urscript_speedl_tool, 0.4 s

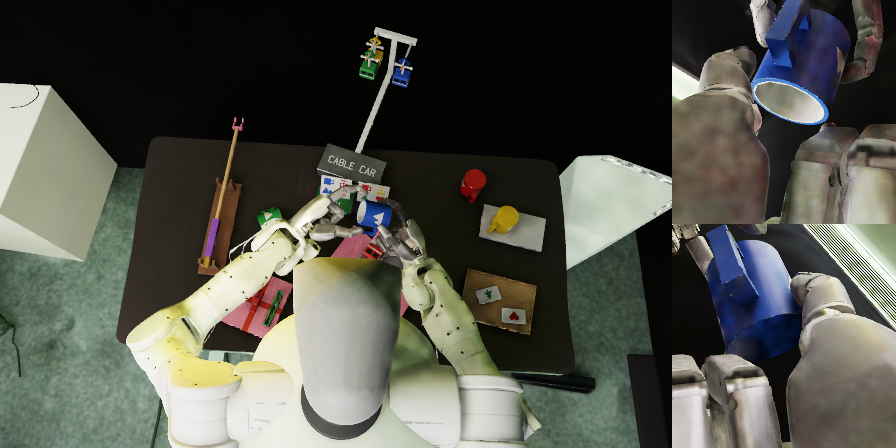R 86 1082 408, -73 -64 22, 4 -36 -93, 56, tips -38 -64 203, -35 -130 203, -16 -76 100, 4 -80 92, 22 -87 79. L 42 1074 416, 99 -4 -16, 15 -12 98, 74, tips -45 64 199, -44 151 197, -12 79 98, 5 80 91, 25 86 80. Camera 1310, -1 94 34, 100 1 0

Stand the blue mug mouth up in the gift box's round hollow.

speedl(in_tool([0.000, 0.000, 0.000, 0.00, 0.00, 0.00]), a=5) # right
rq_move(220) # right
set_thumb([0.000, 0.000, 0.000]) # right
set_index([0.000, 0.000, 0.000]) # right
set_middle([0.000, 0.000, 0.000]) # right
set_ring([0.000, 0.000, 0.000]) # right
set_little([0.000, 0.000, 0.000]) # right
speedl(in_tool([0.000, -0.001, 0.015, 0.00, 0.00, 0.00]), a=5) # left
rq_move(51) # left
set_thumb([0.000, 0.000, 0.000]) # left
set_index([0.000, 0.000, 0.000]) # left
set_middle([0.000, 0.000, 0.000]) # left
set_ring([0.000, 0.000, 0.000]) # left
set_little([0.000, 0.000, 0.000]) # left
